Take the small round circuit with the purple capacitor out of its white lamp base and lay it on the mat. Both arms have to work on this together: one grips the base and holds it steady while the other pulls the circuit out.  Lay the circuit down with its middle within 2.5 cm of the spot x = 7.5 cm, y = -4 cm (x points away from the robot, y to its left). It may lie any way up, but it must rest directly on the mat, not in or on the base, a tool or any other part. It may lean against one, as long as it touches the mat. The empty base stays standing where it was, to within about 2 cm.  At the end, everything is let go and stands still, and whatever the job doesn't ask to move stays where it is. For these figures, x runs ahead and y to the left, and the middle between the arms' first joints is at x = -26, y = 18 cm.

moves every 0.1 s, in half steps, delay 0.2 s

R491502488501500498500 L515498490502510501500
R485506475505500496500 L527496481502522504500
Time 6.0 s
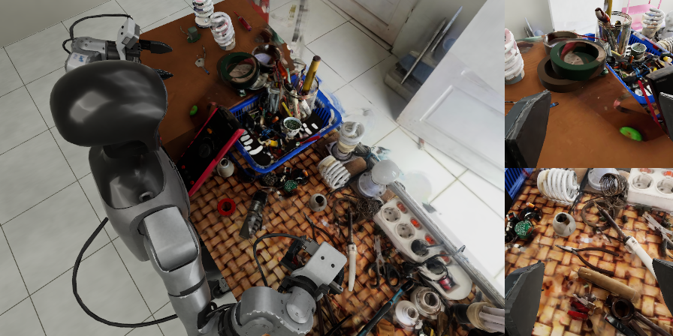C565 R533658276545559567580507440080e480651236 L449639385595529513514497401080e396656356

R476506462507500492500 L543494470504534505495
R476504458507498488500 L550494463504540505495
R475504452505498487495 L555496454504544505493e504474528
R475504452505498487495 L556496452503544507495e504470528
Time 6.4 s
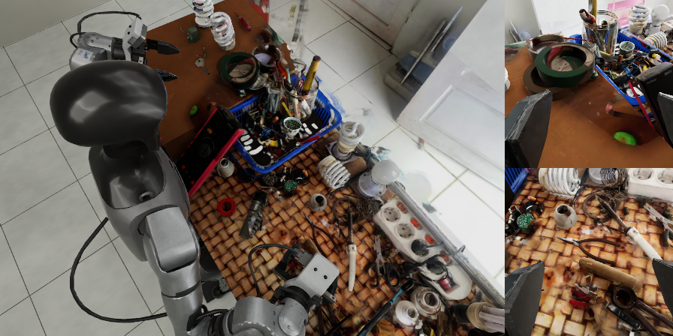C565 R529660272546557569580508440080e473653235 L454638382595531501502499400077e398655359

R475508452505500487495 L559496444504546505493
R475510452505500487500 L560498443504544505495
R475514452505500487500 L562500435505544503491
R472516453504498489500e448492501 L564504429505544503493
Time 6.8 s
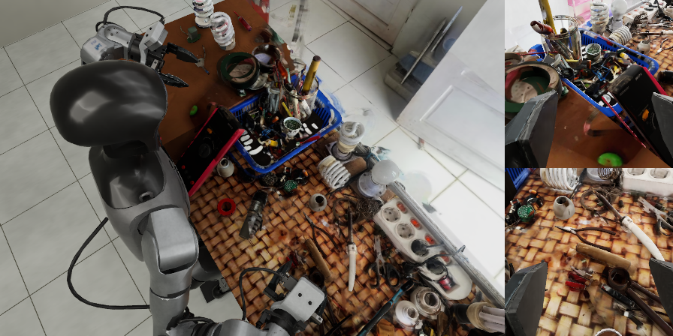C565 R525662264549550571580507441075e462655235 L464638373591534477475502403069e400650365

R472520453504498489495e452486499 L567508412505544503488
R471520459507496488495 L569512399504544505491
R475524464510498487495 L564518389505540508487e556470538
R473528463508498491500 L558524388506534510491e557464534
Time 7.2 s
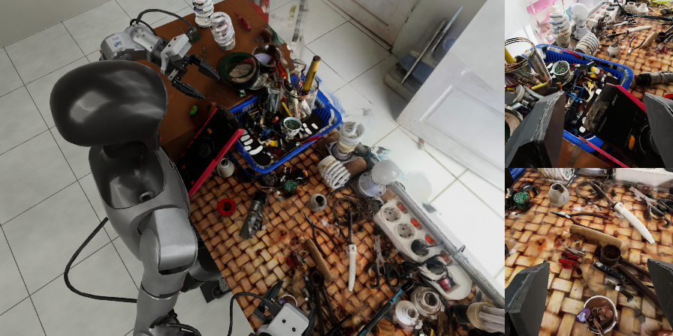C565 R520666255552546572580503440071e454654236 L476637360582536456451506413056e409648372

R475534464504498493500e481492500 L546524388505530508489
R477536468502498492500e486490496 L541522392503524507493
R481534477504498493500 L532526396504520509492
R489532484505500491500 L528526398506518510495
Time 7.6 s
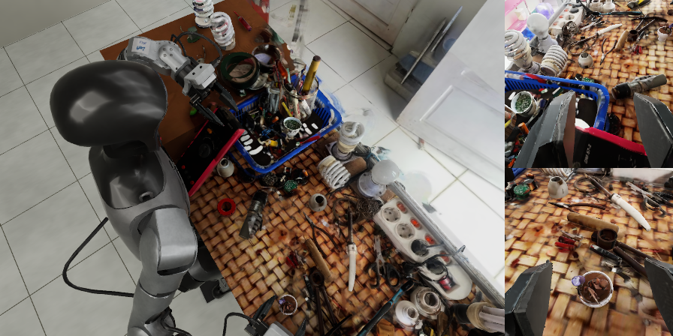C565 R516672248554540574580502441068e451656238 L487640342571541443435509425041e421642379

R492530490505500496500 L525530396507514511494
R492528493e500490493 L523534395507512511500
R495516497e495480485 L522538392509510512500
R496504500 L525540392511508513500
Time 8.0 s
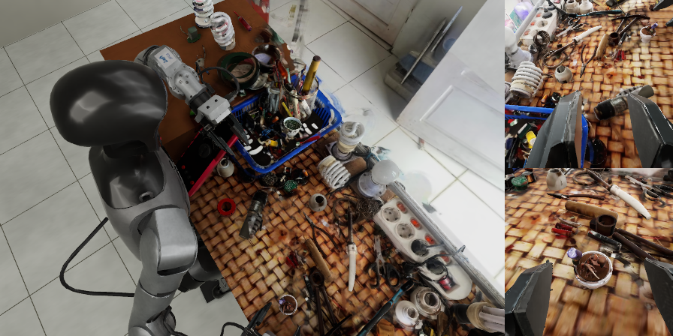C565 R514678246555536575581501441068e451656239 L493644323563546438427511433033e438637380

R499494502 L529542389513508510500
R498494499 L532546391511506509500e608498420
R499494497e495480485 L533546389509508505500e594522405
R499494497e494476483 L544540396509506496500
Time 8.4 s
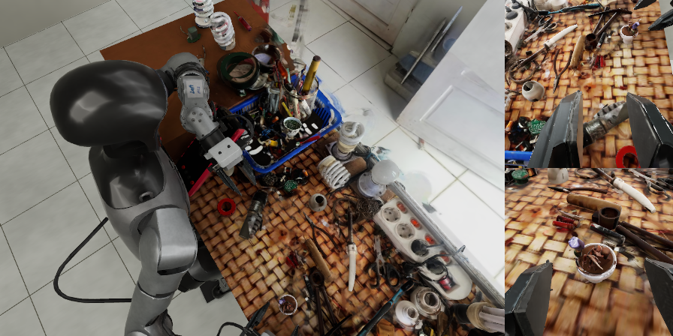C565 R514680246554536576581501441068e451654237 L496651302554554436420509440032e459633372

R498494499 L548538400510506492500
R500494500 L547538402508506491500
R499494497 L544534410503508490500
R499494497 L543530416502508489500
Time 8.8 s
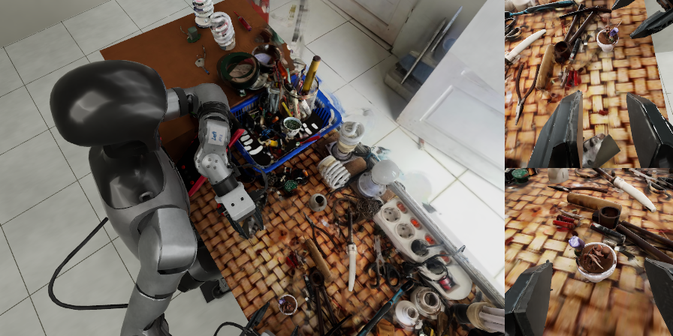C565 R514680246554536576581501441068e450652235 L500661282548559435416509447032e473638354

R499494497e497482489 L539522428502506489500
R499494497e498480487 L534518434499506490500e506508439
R499494497 L531510448498504492500e502508450
R499494497 L528506454498504492500
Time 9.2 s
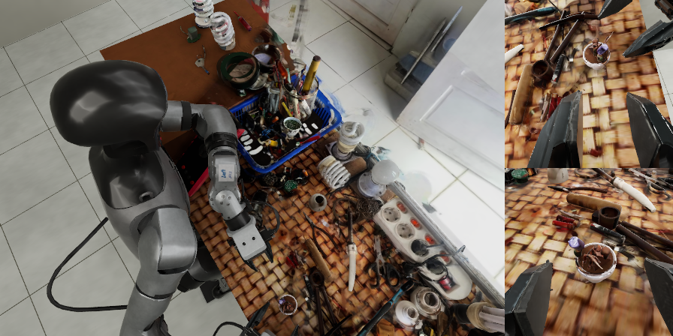C565 R514680246554537576581501441068e450651235 L505669267545560434413512452032e476640341

R499494495 L518498474499502495500
R499494495 L511492486496502495500
R499494495 L505484491496502495500
R499492497 L503482490496502495500
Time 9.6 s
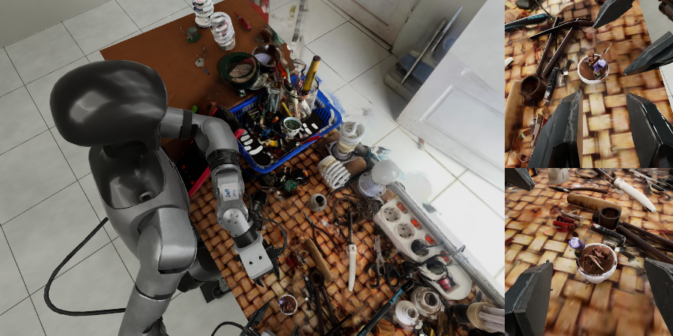C565 R514680246554536576581501441068e450650234 L508672261544560433412513454032e477641335

R499492497 L502482492
R499494497 L501482491496502495500
R499496497 L499482490496502495500
R499496497 L501482491496502495500
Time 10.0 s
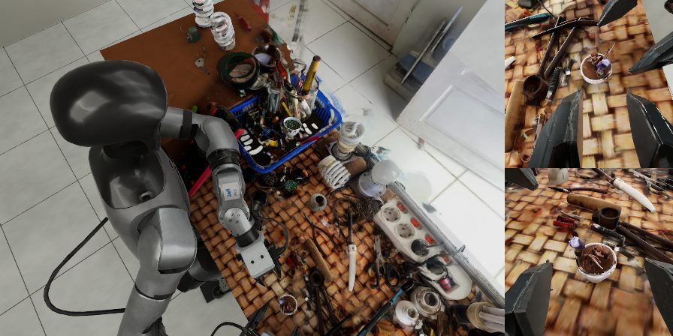C565 R514680246554536576581501441068e450650234 L509673262545560433413513454032e477641335

R501496498 L501482491496502495500
R501496498 L501482491496502495500
R499496497 L501482491496502495500
R499496497 L499480490
R499496497 L501482491
R499496497 L501488494
R499496497 L500490496
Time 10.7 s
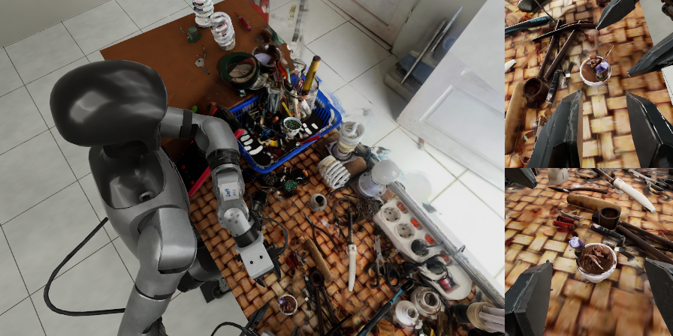C565 R514680246554536576581501441068e450650234 L509672261545559433412514454032e477641335

R501496498 L502490497
L500490496
L500490496
L500490496
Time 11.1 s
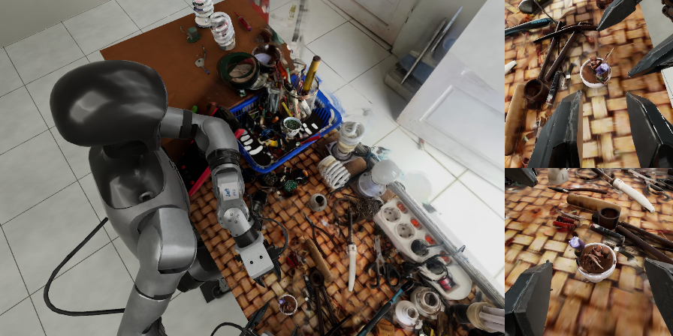C565 R514680246555536576581501441068e450649234 L509671261545559433412514454032e477641335

L500490496
L500492496
L502494497
L501496498
L501496498
L501496498
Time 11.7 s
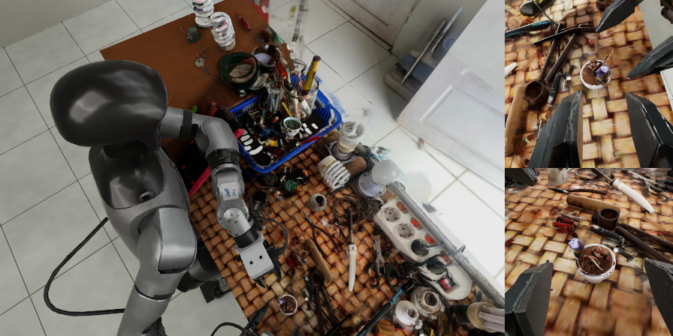C565 R514680246555536576581501441068e450650234 L509671261545558432412514454032e477641334

R503516507500500500495 L504502493
R508530514500500500495 L510508487500504500500
R512544523 L515516483500504500495
R511552525 L516520484501504498495
R511546525 L516520484
R509540524 L516520484501504498500
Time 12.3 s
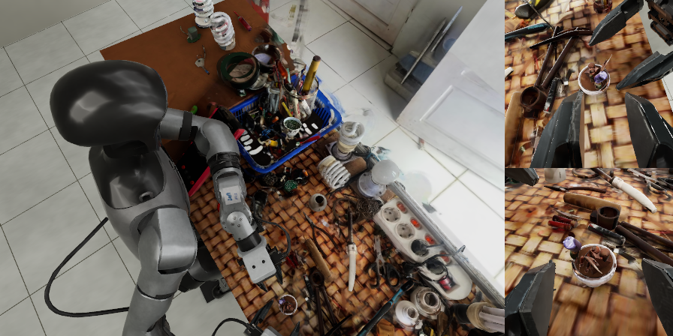C565 R516683248555535576581500441063e452652235 L510672258544558431411514456029e477641332

R506530522 L515518486
R505522519 L515516490500504500500
R502516515499498502493 L510510494
R501510510500498500493 L505504499
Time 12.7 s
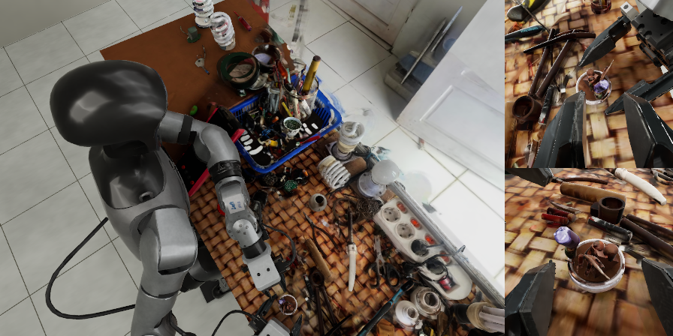C565 R518689251556536575580500440063e454655237 L512675255542558430411514458027e476641329

R498508508
R498506508e502496497
R498506508e502496497
R498504508
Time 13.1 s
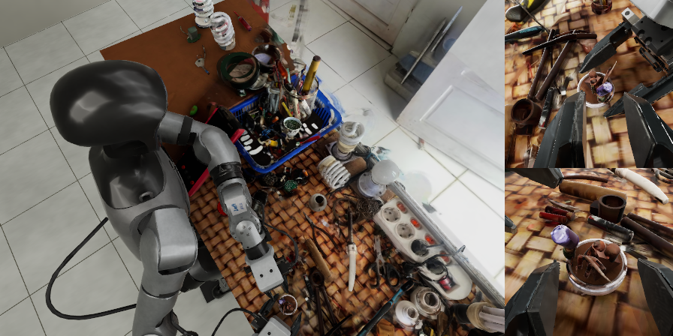C565 R518689251556536575580500440057e454656237 L513676255542557429410514458027e476641328

R499504506502500501475
R500504504502498501475
R500502504502498501486
R499502506502498501491
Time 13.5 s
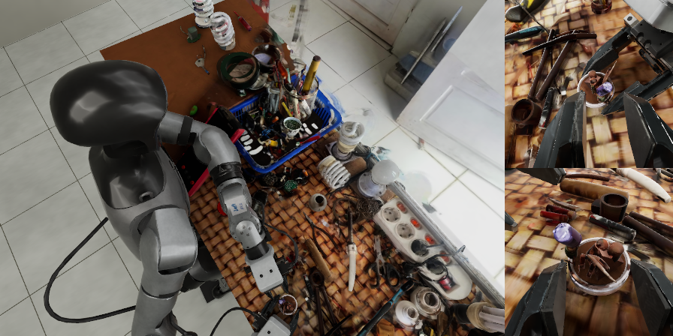C565 R518690252556536575580500440044e454655237 L513676255542557430410514458027e476641328

R499502506500498500492
R499502506500498500492
R499504506
R499504506
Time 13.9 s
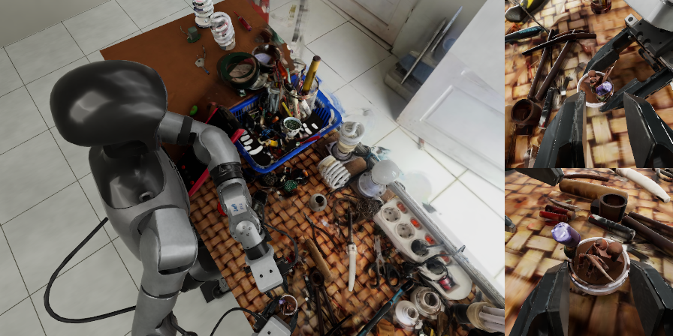C565 R518690252556536575580500440041e454655237 L513676255542558430410514459027e476641328

R499504506
R499504506
R499504506
R499504506
R499504506
R499502506
R500502504
R500502504
R498504503
R498504503
R498502503
R500502504
R500502504
R499502506
R497502505
R500502504
R498504503
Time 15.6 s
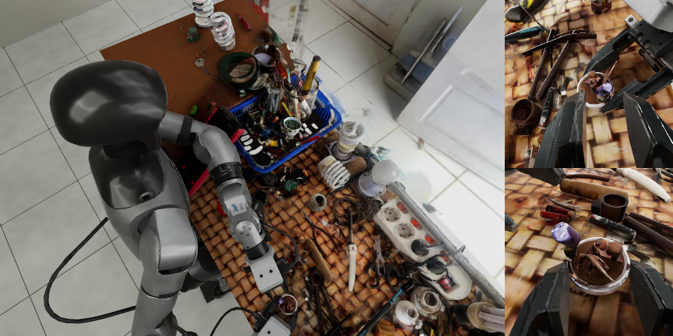C565 R518690252556536575580500441041e454655237 L513676255542558430410514458027e476641328

R498504503
R498504503
R498504503
R498504503
R498502503
R498502503
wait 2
L504510493
L509518485
L514522485
L516524489
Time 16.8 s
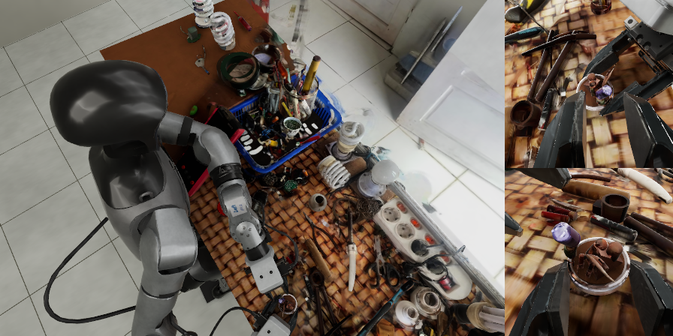C565 R518690252555536575581500441041e454655237 L513677253541557429410514459027e476641327

L511520493
L508518495
L503512499
L499510502
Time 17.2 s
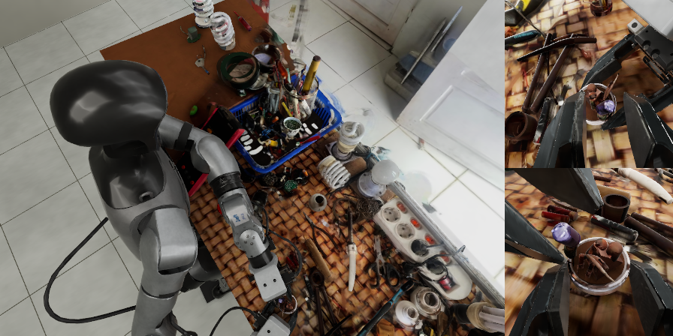C565 R518690252555536575581500441041e454655237 L515679251542557429410515459027e475641323

L497508501501500503480
L497508501501500503480
L499508502501498503490
L498508503
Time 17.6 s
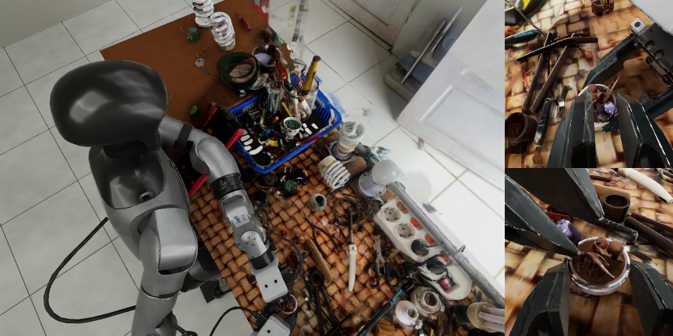C565 R518690252555536575581500441041e454655237 L516679250542557429410515459014e475641322

L498508503
L498506503
L498504503
L498502503
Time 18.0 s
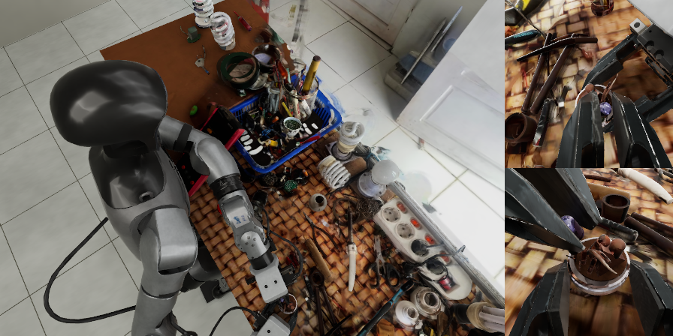C565 R518690252555536575581500441041e454655237 L516679250542557430410515459010e474641322

L498494503
L498486503
L501480510501496503500
L504478516501494503500
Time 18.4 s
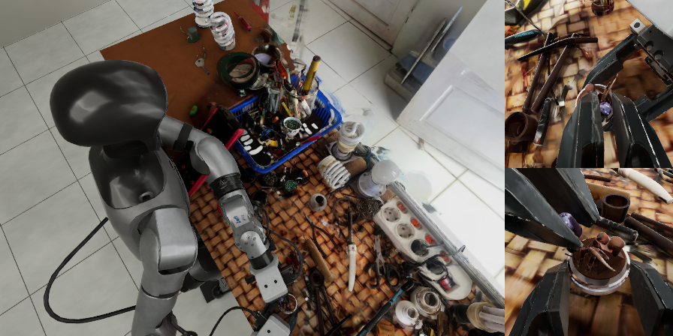C565 R518690252555536575581500441041e454655237 L516679251542557430410516459010e475641323

L519484539499484502500
L533488557499474502500
L544492575498466503500
L546500583497460505500
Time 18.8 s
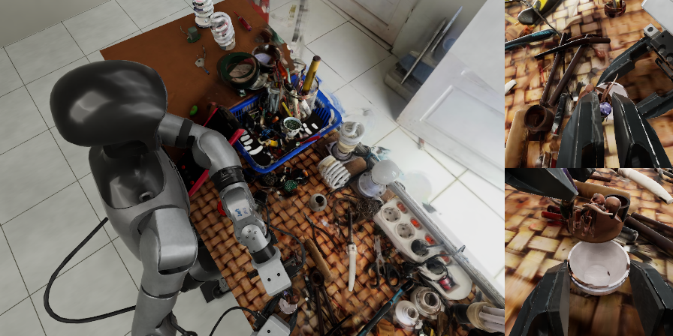C565 R518690252555536575581500441041e454655237 L519675255547557433413517453010e476640326

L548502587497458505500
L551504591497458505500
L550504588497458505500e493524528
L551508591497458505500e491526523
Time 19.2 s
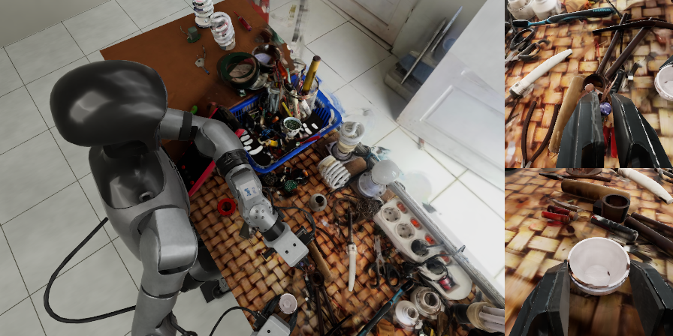C565 R518690252555536575581500441041e454655237 L529674271562557447427517433010e476641333

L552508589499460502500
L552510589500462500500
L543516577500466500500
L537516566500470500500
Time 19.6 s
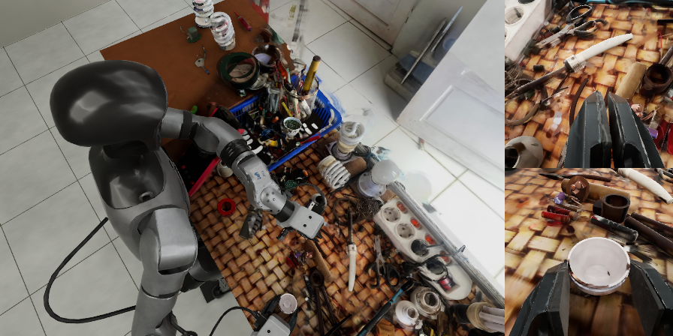C565 R518690252555536575581500441041e454655237 L538675287573558463446515417004e476644337

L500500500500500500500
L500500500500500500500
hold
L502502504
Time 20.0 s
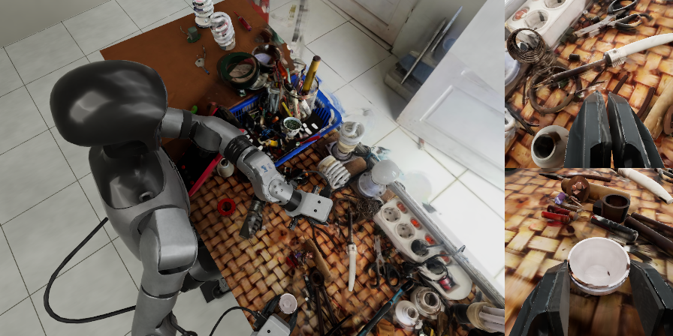C565 R518690252555536575581500441041e454655237 L543676294577557472456515411004e475645338

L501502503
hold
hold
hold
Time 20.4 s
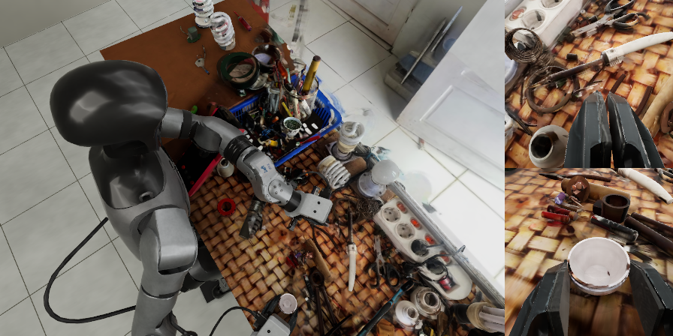C565 R518690252555536575581500441041e454655237 L543676294577558472456515411004e475645338

R500500500500500500517 L483486506500504500505
R500500500500500500517 L465470512500508500505
R503486499500500500511 L442458512498514503506
R505474499 L430456507497516505500
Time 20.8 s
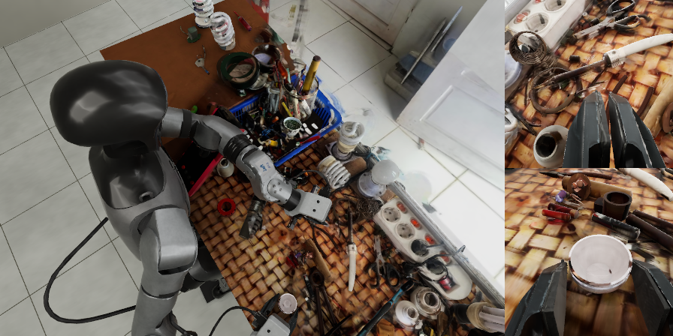C565 R518691252555536575581501441051e454655237 L542674296578557472456516412006e475645340

R506456506498504499500 L424452506497518505506
R511440513495510497500 L424452510498518503505
R513446536492518502485 L423452512498518503507
R519458553490524506485 L422454514497518505505
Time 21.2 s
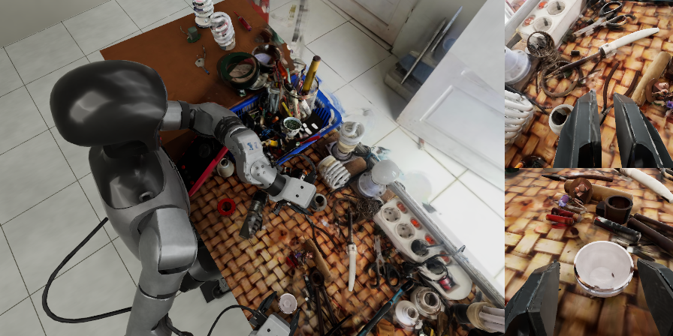C565 R517689253554538575580502441057e453653236 L533667299575557467451516415012e473645348

R518476567489528507480 L426458514497516505506
R515490572490528508487 L429462514497516505500e487498525
R512502570492526509481 L440470511497514505505e490494524
R508510565492526509486 L450476510497512505500
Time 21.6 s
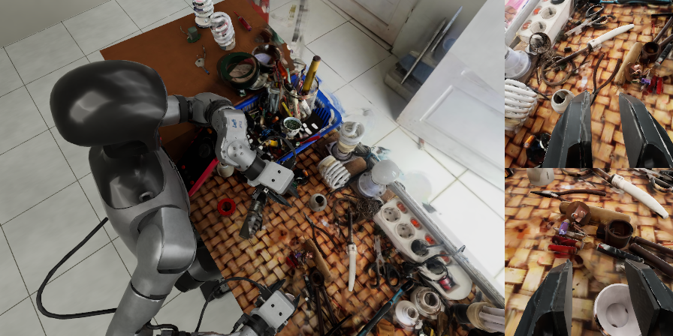C565 R519682260562545564571500430038e446647234 L521658302572557460443516419020e471644355

R505516559495522509493 L468490507498508503500
R501518552495518509500 L484494500
R500520539496514507500 L494498499e498486511
R497520533497510505500 Le497484512
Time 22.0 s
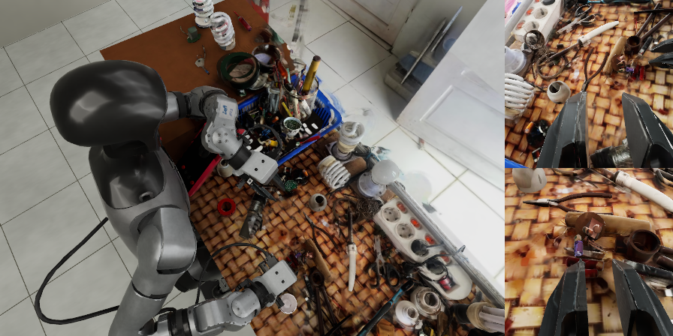C565 R522684271569552549558500418019e446651236 L513653304569557455438514423025e469642359

R498512520
R498502511 L497502498
R501496505
R501494505
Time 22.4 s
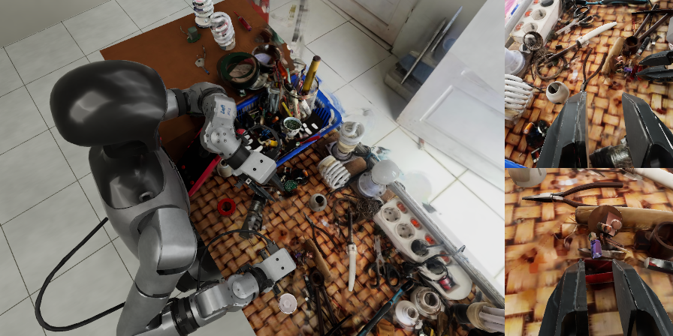C565 R521688276570556544553501415019e448654238 L512653303568557454437514423025e469641360

R501494505
R501494505
R501494505
R501494505
R502492504
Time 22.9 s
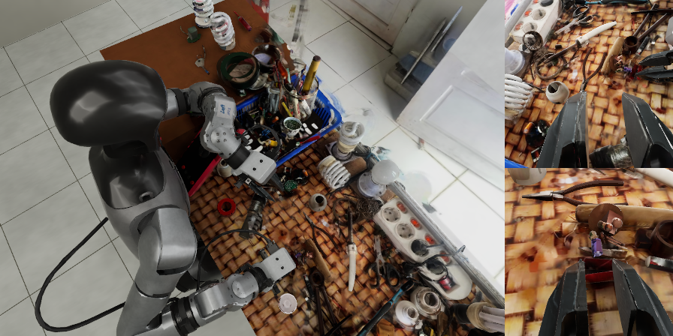C565 R521688276570557544553501415019e448654238 L512653303568557454437514424025e469641361

R502492504
R502492504
R502492504
R502492504
R502494504
R502496501
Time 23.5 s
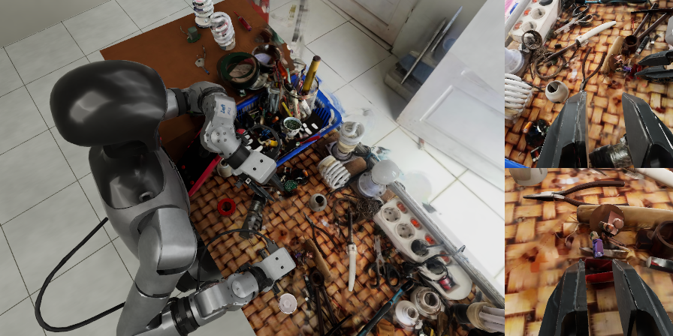C565 R521688276570556544553501415019e448654238 L512653304568557454437513424025e469641361

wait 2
R510506506
R517514510
R520522510
R516524508
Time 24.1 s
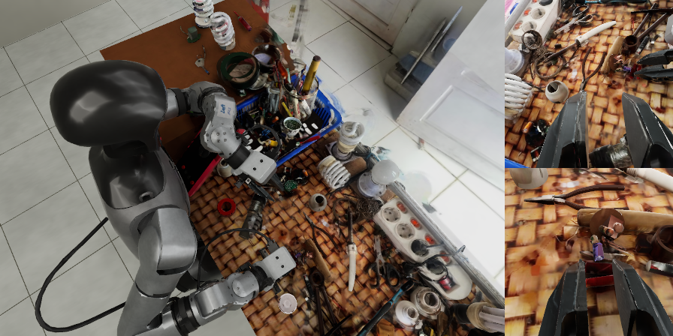C565 R522688277570555545553501415019e448655238 L512653304568557454437513424025e469641361

R511518504
R509512505
R503508502
R502504504
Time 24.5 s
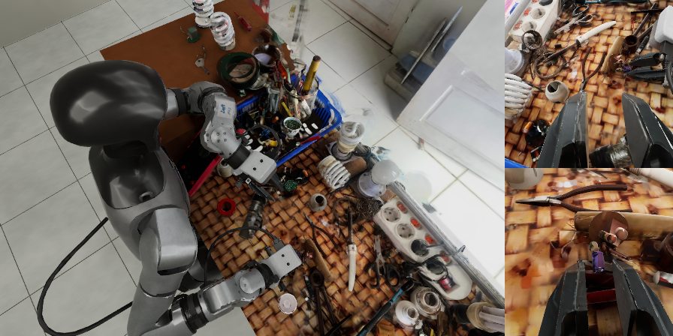C565 R525691278570555544553501415019e451657240 L512653304568557454437513424025e469641361

R501502503500500500487
R501502503500500500487
R501502503500500500494
hold
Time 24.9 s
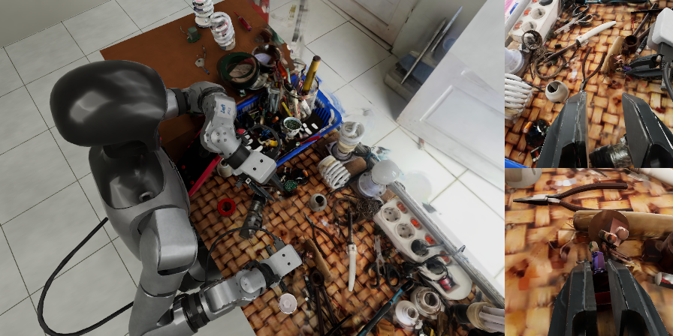C565 R525691278570556544553501415010e452658240 L512653304568557454437513424025e469641361

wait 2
R499498502
R500496500
R500490500
R500484500
R501472503
